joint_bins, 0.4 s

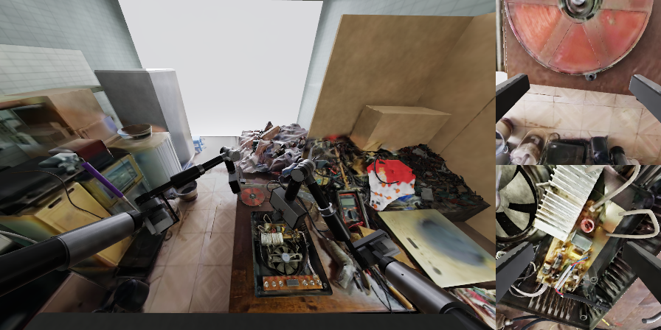R joints 143 -85 -120 -90 41 129 -74, 491 -150 100, -1 7 -100, 87 50 3, 73. L joints -147 -103 143 -46 -45 84 38, 720 46 61, 2 -21 -98, -99 -11 0, 81. Torso joints 550. Base. Camera 137 1 691, 81 0 -59, 0 -100 1

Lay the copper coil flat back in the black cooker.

154 116 144 205 109 89 145 226 128 128 128 128 128 128 128 248 128 128 128 128
